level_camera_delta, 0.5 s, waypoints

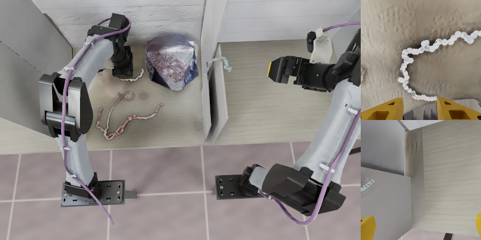R 284 587 315, -33 79 51, 93 37 3, 93. L -194 822 451, 3 99 13, -7 -12 99, 27. Camera 878, 0 95 30, 100 0 0

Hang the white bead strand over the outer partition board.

R500500500 L497506487494499502501
